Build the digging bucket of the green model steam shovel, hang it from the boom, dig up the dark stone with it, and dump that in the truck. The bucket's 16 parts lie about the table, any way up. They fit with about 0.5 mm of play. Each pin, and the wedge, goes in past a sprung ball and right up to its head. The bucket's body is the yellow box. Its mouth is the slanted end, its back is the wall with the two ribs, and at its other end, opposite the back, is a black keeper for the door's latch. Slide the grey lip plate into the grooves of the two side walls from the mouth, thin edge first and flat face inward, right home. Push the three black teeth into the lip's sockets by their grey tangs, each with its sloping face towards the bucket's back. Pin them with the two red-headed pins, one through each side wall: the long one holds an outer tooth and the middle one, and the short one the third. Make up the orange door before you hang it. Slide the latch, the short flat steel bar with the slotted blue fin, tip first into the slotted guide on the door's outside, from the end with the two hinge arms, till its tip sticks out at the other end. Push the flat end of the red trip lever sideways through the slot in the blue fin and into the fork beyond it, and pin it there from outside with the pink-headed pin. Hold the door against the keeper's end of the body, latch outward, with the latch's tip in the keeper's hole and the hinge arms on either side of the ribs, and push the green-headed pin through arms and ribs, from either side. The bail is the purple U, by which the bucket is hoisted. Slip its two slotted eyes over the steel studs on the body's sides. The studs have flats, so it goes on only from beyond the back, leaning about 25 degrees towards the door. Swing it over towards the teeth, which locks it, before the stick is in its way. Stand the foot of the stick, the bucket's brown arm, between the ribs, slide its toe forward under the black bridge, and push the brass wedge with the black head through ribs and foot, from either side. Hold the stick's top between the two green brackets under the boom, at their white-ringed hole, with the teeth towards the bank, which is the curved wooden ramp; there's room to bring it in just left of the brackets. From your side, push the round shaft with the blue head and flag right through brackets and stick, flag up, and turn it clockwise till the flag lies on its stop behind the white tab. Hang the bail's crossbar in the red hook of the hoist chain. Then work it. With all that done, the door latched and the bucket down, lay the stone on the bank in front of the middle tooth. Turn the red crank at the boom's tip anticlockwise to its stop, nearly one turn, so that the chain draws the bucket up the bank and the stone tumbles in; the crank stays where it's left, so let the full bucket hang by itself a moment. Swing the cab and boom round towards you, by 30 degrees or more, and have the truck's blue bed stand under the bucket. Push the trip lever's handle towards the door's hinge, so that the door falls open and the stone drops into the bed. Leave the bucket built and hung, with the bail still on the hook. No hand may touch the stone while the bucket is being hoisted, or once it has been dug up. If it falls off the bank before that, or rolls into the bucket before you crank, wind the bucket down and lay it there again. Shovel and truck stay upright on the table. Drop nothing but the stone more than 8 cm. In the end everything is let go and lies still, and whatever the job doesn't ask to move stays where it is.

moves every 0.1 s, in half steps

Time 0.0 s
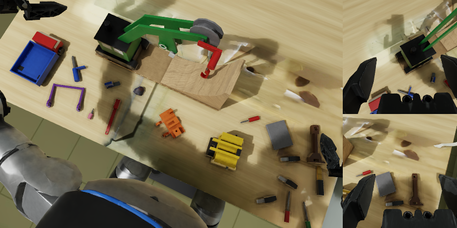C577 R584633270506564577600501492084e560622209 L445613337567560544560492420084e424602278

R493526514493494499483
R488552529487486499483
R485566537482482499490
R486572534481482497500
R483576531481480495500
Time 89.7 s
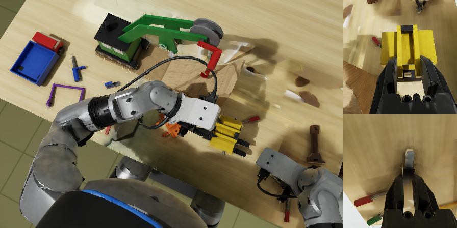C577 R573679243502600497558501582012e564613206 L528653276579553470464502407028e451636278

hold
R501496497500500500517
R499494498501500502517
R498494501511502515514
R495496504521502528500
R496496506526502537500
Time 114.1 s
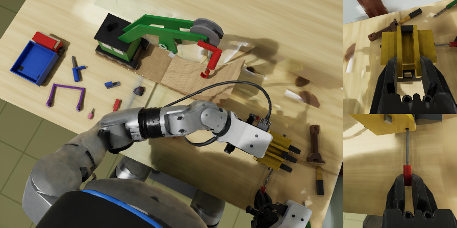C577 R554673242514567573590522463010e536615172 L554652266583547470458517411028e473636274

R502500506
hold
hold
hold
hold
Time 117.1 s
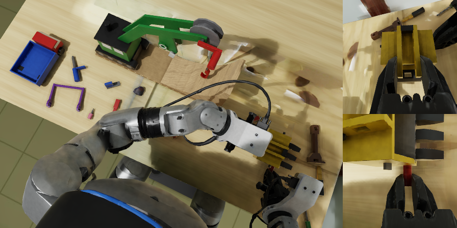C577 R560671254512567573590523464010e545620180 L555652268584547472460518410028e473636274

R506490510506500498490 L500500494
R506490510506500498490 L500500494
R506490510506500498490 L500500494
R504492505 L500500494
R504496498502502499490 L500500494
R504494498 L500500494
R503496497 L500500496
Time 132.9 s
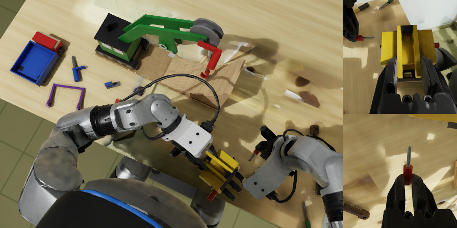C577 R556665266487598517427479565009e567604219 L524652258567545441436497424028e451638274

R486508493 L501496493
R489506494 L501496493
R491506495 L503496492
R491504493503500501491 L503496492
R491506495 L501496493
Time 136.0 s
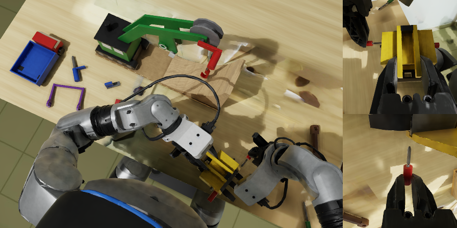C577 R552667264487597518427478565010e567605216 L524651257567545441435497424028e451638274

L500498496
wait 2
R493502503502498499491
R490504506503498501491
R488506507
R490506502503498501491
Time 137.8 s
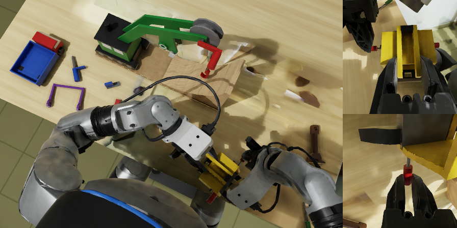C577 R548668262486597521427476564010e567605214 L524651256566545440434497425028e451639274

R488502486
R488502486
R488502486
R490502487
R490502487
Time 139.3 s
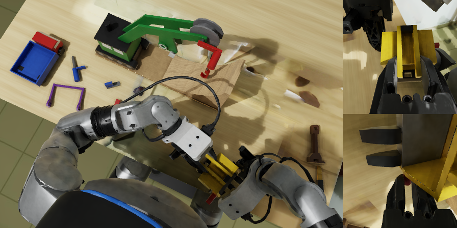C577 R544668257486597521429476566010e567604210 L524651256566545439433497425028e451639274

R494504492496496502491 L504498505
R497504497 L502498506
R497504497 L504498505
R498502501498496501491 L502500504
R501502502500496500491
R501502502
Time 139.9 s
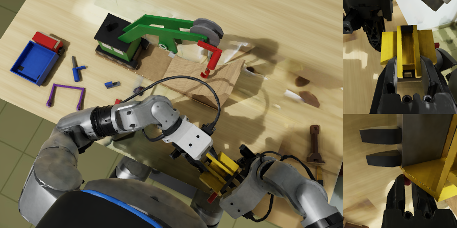C577 R545667258486597521428476565010e567604211 L524651257567544440434498425028e451639274

hold
hold
hold
R497502499
R499502498
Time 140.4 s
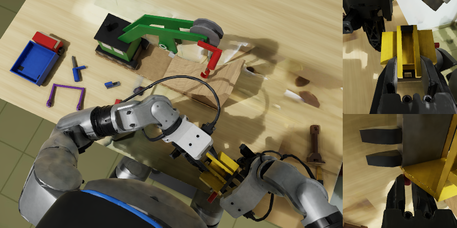C577 R545668258486597521427475564010e567604211 L524651257567545440435497424028e451639274

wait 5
R510486502500500500514
R519470509500500500505
R529456503500498500500
R533450497502496499500
R535462466506488498500 L508504518501490502490
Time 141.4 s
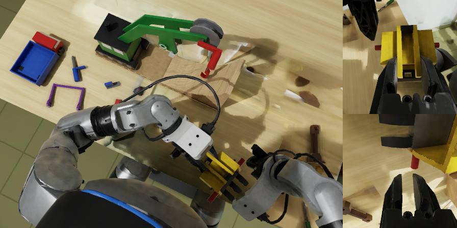C577 R550661257487597520425477563014e567598209 L524651257567544441435498424028e451639274

R530472446510482498500 L518506538502480504490
R528482436511478495500 L524506553502472506490
R524484438513476495500 L527508558501470508490
R525486435513476495500 L525508559501470508490
R527486435512476493500 L525508559502472506490
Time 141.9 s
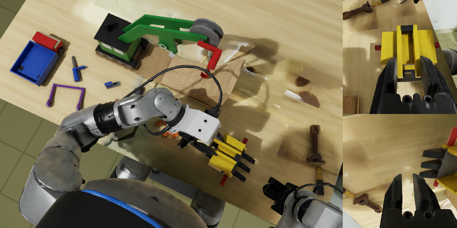C577 R558657242488596524416477550014e562584199 L529652267575547455450496413028e454638275

R530490437512476493500 L521508554502472506490
R535496433512474493500 L520508548502470506490
R538500434510476494500 L519508544503470507490
R546510439512472493500 L517506536505470507490
R554520443511472491500 L515508531505470507490
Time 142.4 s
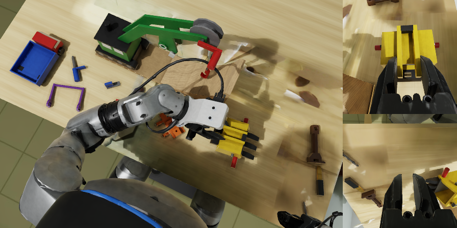C577 R565657230487594530408477531014e556574197 L533654276581551472470496405028e457639274

R560522447511474489500 L512504523505472507490
R564528456511472489500 L510506520502472506490
R569536463511472489500 L510506518503472507490
R570538466508474488500 L509508516504472505490
R566532466505476487500 L505512513504480505490
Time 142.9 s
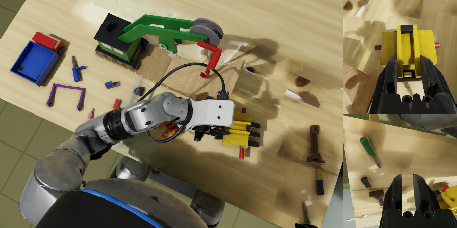C577 R576664224485592537402480510014e560581197 L535655279583555489490496401028e460641271

R559524469504480490500 L502518510503486503490
R549520473502484490500 L503518507503492503490
R542516476501488491500 L503516503503494501490
R534512477501490493500 L504512500
R528510479500492494500 L504510498
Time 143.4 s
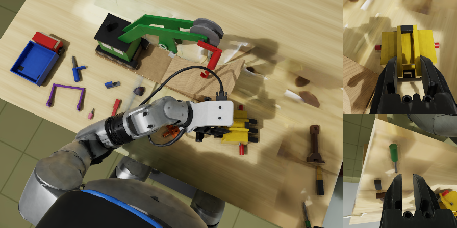C577 R584669222485590540401484499014e563589197 L535659280583556495496497400028e460643269

R525506481500494494500 L504508498503498501490
R520504481498494494500 L504508498
R515502483 L501512497
R510500483 L499516498
R506500484 L501516497
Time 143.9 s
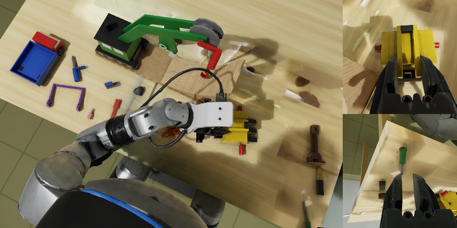C577 R587670222486590541401486495014e563592197 L536661280582556496497497400028e460643268

R505500485 L501510497
R505500485 L501508497
R505498485 L499504498
R505498485
R505498485
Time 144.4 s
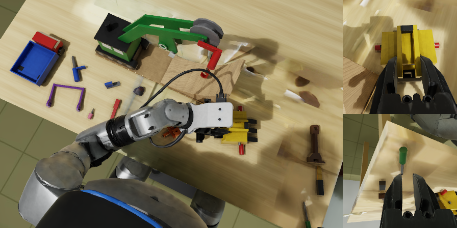C577 R587670222486590541401486495014e563592197 L536661280583556496497497400028e460643268

R505498485
R505498485
R504498490
R503500492
R502500495
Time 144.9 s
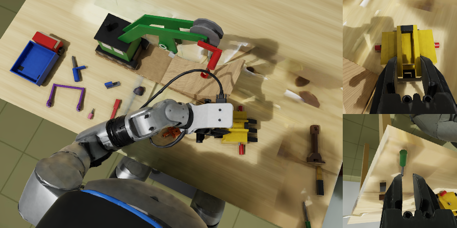C577 R587670220486591539401486495014e563592197 L536661280583556497497498400028e460643268

R503500497
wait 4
R500512500501502502506
R500524504502502504506
R500522504
R502518504
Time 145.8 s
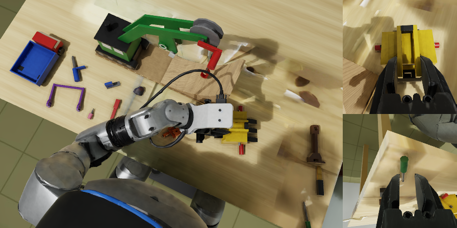C577 R587673220485591540401485496019e564595197 L536661280583556497497498400028e460643268

R502516504
R500520504
R501512502
R502510504
R502512504
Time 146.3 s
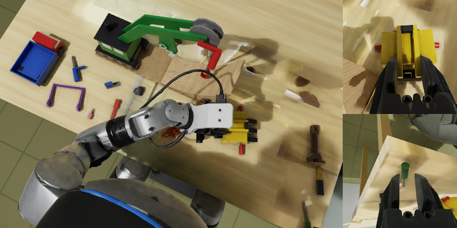C577 R586676220484590540401484496019e564598197 L536661280583556497497498400028e460643268

R502516504
R502514504
R502508504
R502504504e505500511
Re504498509
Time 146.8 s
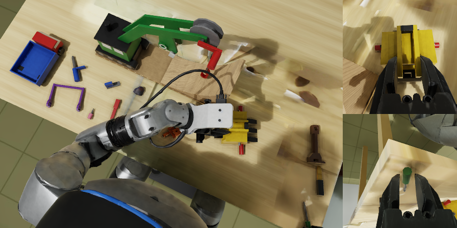C577 R587678221484590540401485495019e564600198 L536661280583556497497498400028e460643268

hold
R499502492
hold
hold
R501500502502504499480
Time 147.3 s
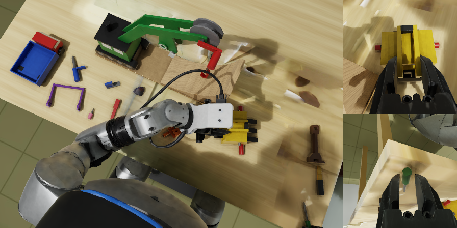C577 R586678221484591539401485495015e564600199 L536661280583556497497498400028e460643268

R501500502502504499480
R501500502502502499490
R500500500500500500490
R500500500500500500490
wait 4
R500476504500506500490 L494484500500500500514
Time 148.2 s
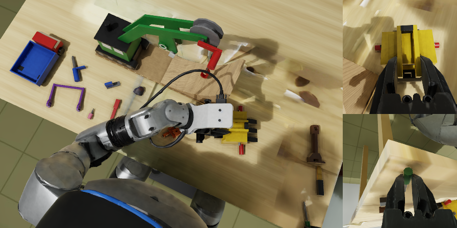C577 R587678221485591540401485496010e564599198 L536662280582557497497498400029e459643268

R499452507500512500490 L485466500500500500511
R489458515501526502490 L479448502501500497507
R482482525502536504490 L480436504501500493500
R479498528502538506490 L463456520500498496500
R485500526502536504490 L447478535500494500500
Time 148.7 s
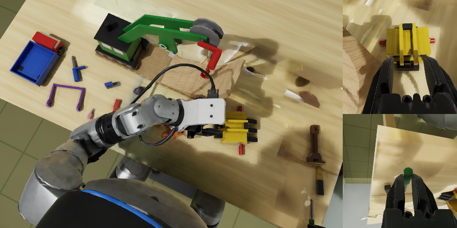C577 R586672223494591541402486517010e563590197 L529655282581559498499498400038e456642270

R490500522503530501490 L446492542500492500500
R490498522503530501490 L448496541499494498500
R490498524503532501490 L445496545501492497500
R490496522501530502490 L447496544504492498500
R488498522501530502490 L447496544502492499500
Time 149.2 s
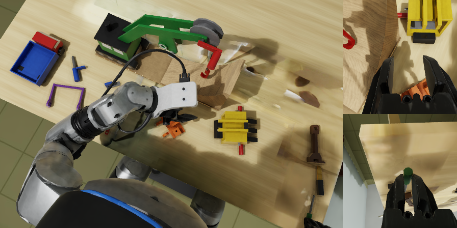C577 R585672226504591541409486539010e563588197 L515658291578563503506497400038e445640270

R488498522501530502490 L443496545502492499500
R486498523503528501490 L444498547501492497500
R486498523503530501490 L441498546502492499500
R485498526503530501490 L439498545502492499500
R485496526503530501490 L440498543502490499500
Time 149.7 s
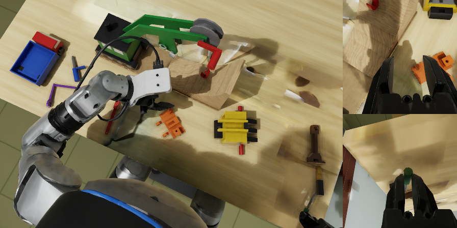C577 R583672228513591539420487558010e562587197 L500660298575566506512496401038e435636268

R483496527503530501490 L436500540504490498500
R481496527503530501490 L432500539504490500500
R482498529503528503490 L434498539504490500500
R476498532503528503490 L433498537504490500500
R475498532503530503490 L430500534504490500500
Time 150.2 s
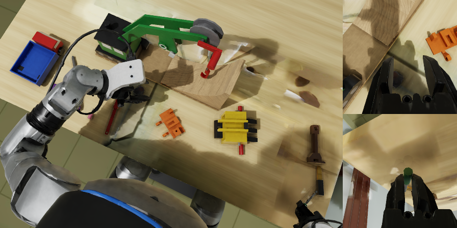C577 R581672231523591534435489575010e562587198 L485663304572569511519496402038e427633264

R473498533503528503490 L430498534504490500500
R471498534503528503490 L430498534504490500500
R467498535503530503490 L424498532504490500500
R467498535505528502490 L428498530505490502500
R465498536504528500490 L426498531507490501500
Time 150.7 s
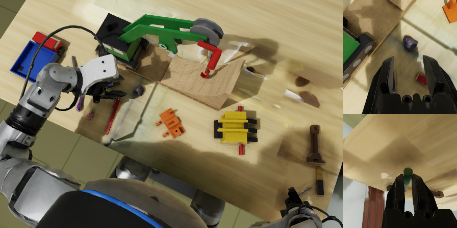C577 R576672235530591527453489588010e564591199 L470666307569571514525495403038e422629260

R465496536504530500490 L423498532505490502500
R464496539505528502490 L422500531505490502500
R461494540505532502490 L450494525507492501500
R456494545503538501490 L476492516507496501500
R451494549504542500490 L492490512506498500500
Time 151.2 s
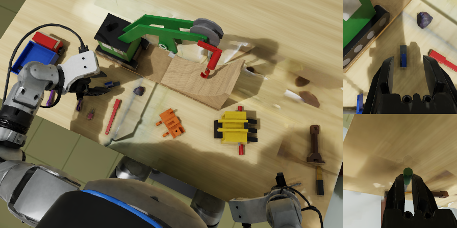C577 R568673241536592518478490597010e566601204 L460668310567572518530496405038e420628259

R453492548504544500490 L494490511
R457490546506542500490 L494490511
R459488543506540500490 L494490511
R472490531506528498490 L494490511
R479500526506522498490 L494490511
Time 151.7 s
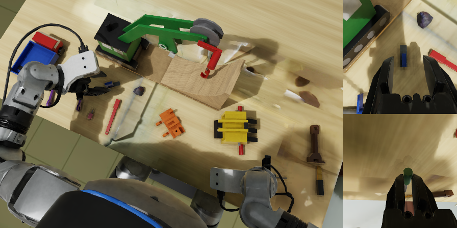C577 R560673247541591507506490599010e564615216 L460668310567572518530496405038e420627259

R483506522504516500490 L494490511
R480510526507512501490 L494490511
R486506523507510501490 L495492509
R487502521507504501490e495502530 L498494505
R491502519507500501490e497496525 L499496503
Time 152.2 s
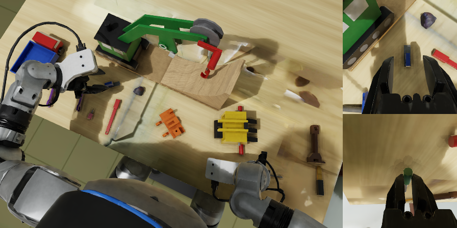C577 R559675249542590503515489598010e562619221 L459666311567572520530498405038e420627259

R489508511
R486514508
R488512512504498505490
R486506512504498505490
R487498516506496504490
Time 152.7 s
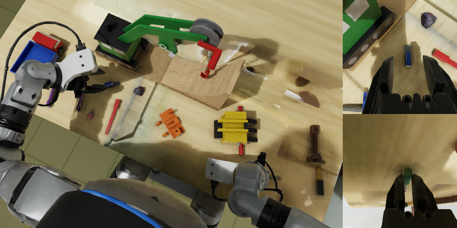C577 R559678248542591502516490598010e562619222 L459666312567572520530498405038e420627259

R487496516506496504490
R486496514506496504490
R486496514506496504490
R486496514506496504490
R486496514506496504490
R486496514506496504490
R486496514506496504490
R491496510
R497498508
